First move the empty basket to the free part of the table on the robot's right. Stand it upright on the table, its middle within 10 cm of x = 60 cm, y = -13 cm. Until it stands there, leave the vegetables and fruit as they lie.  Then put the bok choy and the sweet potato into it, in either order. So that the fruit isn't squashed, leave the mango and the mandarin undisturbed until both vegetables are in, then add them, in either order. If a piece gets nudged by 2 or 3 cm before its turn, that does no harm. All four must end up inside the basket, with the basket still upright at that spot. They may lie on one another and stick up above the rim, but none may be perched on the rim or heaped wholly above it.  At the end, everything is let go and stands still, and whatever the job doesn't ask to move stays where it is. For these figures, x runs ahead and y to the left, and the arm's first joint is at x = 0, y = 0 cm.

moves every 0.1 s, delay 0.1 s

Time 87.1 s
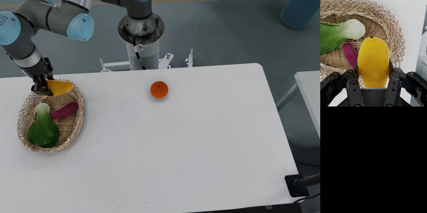C563 R399691367500600500501500400052

R499536500
R500531501
R500523500
R500521501
R500512500500500500514
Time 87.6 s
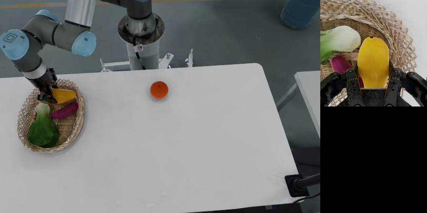C563 R398705367500600500500500400052

R500506501500500500514
R500501500500500500514
R500500500500500500510
hold
hold
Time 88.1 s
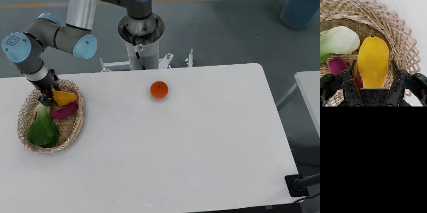C563 R398708367500600500500500400066

hold
R499491500
R499481500
R501460500
R504446500
R519446502500501501500
R533456504500502501500
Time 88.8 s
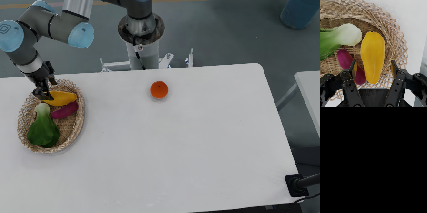C563 R399694367500600501500501400066

R554479508500502500507
R564494510500502500507
R573507511500502500509
R573508510499503500500
R573509510499503500505
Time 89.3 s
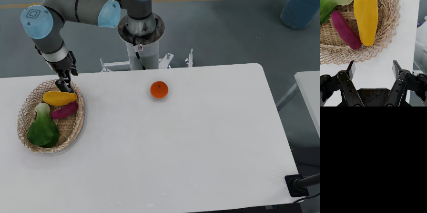C563 R424687371500600501497501400074

R573509511
R573508511500502500505
R572508511500502500500
R573508510500503500500
R573509511
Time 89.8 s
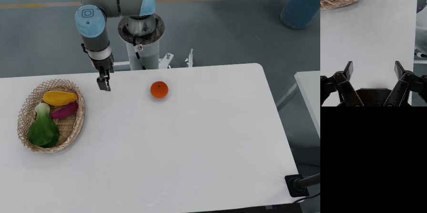C563 R457691376500600500493500400080

R573509511500502500500
R572509511500502500500
R569509510500502500506
R566508510500502500506
R550506507500501500507
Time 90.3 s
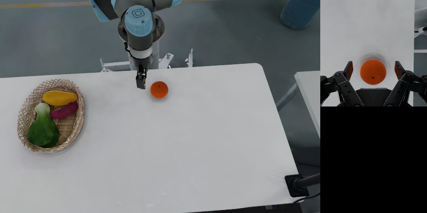C563 R489695380500600500490500401083

R536505506
R516503503
R507502501
hold
hold
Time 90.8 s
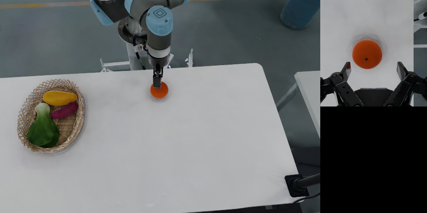C563 R501697382500600500489500401087

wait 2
R501507493
R501515486
R500530487
R500538494
R499537500
R500529500
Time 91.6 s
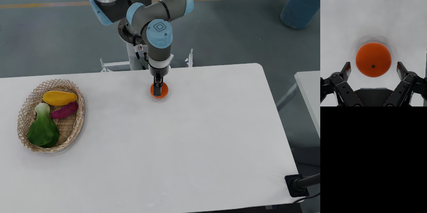C563 R501707378500600500489500401087

R500515500500500500460
R500508501500500500460
R499501501500500500460
R499501501500500500460
R500500501500500500460
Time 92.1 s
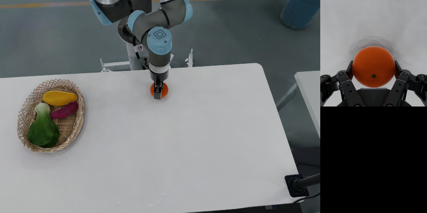C563 R501713378500600500489500401074

R500500501500500500460
R500489501
R500478501
R499457500
R498444499
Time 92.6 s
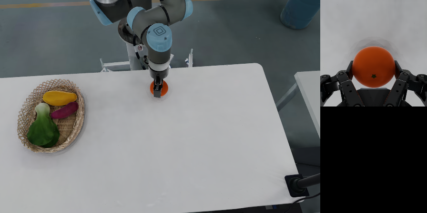C563 R501708378500600500489500401074

R494448497
R490461496
R491483498
R496491499
hold
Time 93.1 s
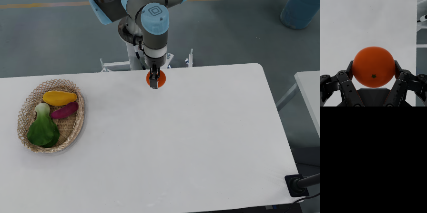C563 R498691377500600500489500401074

hold
R491499496
R482498492
R462496481500502500490
R449495475
R435494469501504500490
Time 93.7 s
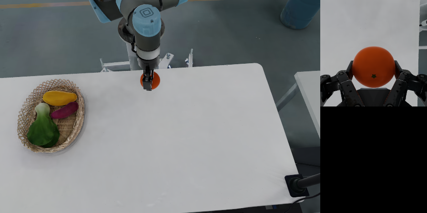C563 R490690373500600500488500401074

R433494468501504500490
R430494467500505500490
R431494467500504500490
R430493467500504500490
R430493466500505500490
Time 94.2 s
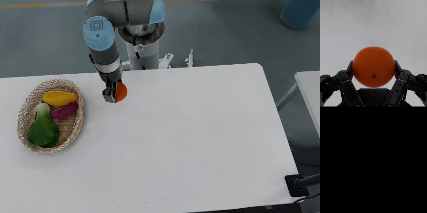C563 R460687359500600500482500402074

R430493467500505500490
R431494467500505500490
R431496467501504500490
R431498467501503500490
R443514473501502500490
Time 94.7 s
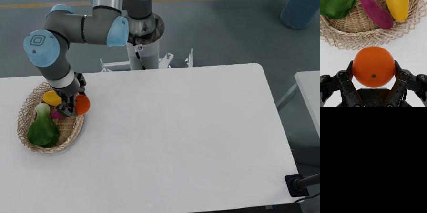C563 R428684343500600500475500403074

R455529479
R477543489
R488544494
R499539500
R499533501
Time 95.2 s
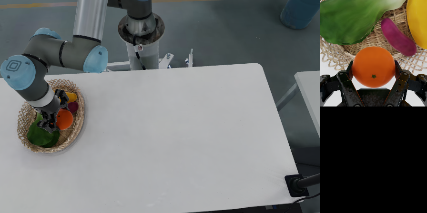C563 R414698336500600501473501404074

R499525501
R499523501
R500514501500501500514
R500507501500501500512
R500501501500501500512
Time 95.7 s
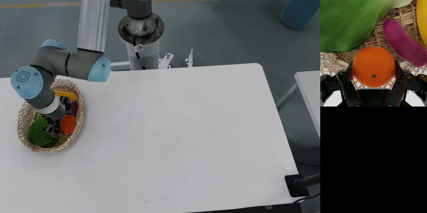C563 R413707336500600501473501404076

R500501500500500500508
hold
hold
hold
hold
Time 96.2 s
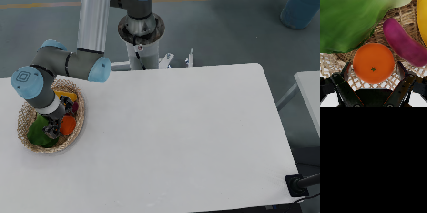C563 R413708336500600500473501404086

R500490501
R500479501
R499454501
R498437501
R489429511
R481433520
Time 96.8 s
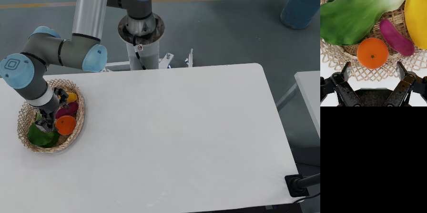C563 R413692337501600501473501404086

R478452523
R482466518
R490486510
R496492504
hold
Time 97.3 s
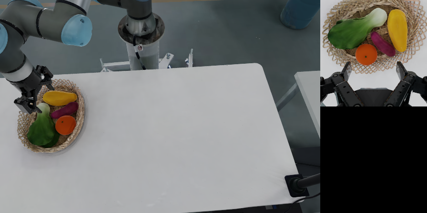C563 R406675345501600501473501404086

hold
hold
hold
hold
hold
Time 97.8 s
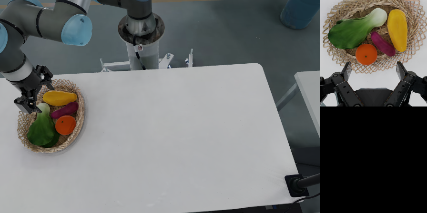C563 R406675345500600501473501404086

hold
hold
hold
hold
hold
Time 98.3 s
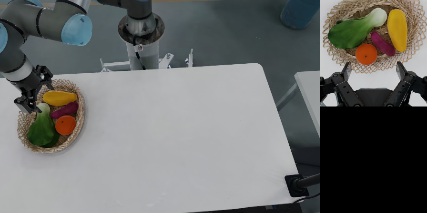C563 R406675345500600501473501404086

hold
hold
hold
hold
hold
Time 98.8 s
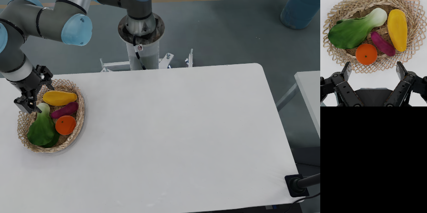C563 R406675345500600501473501404086

done
